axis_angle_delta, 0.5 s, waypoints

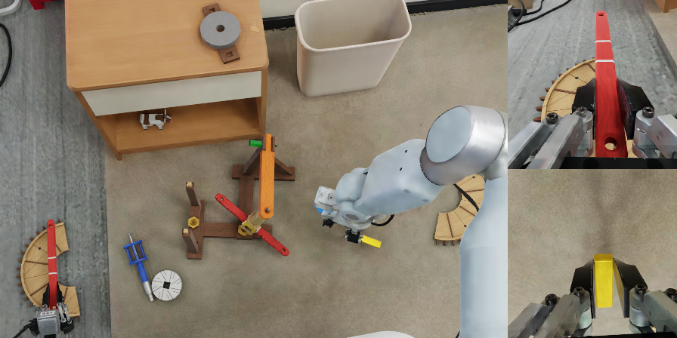R 361 -239 79, -8 -15 -99, 87 -50 1, 17. L 367 490 94, 94 4 -35, -2 -98 -17, 18. Camera 97 64 1443, 33 -6 -94, -18 -98 0

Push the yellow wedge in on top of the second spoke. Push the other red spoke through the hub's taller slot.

right rotation: -0.58 -0.55 -0.60 0.1; gripper: 0.0
left position: -4.0 -15.8 11.4; rotation: 0.39 -0.26 -0.88 16.5; gripper: 0.0
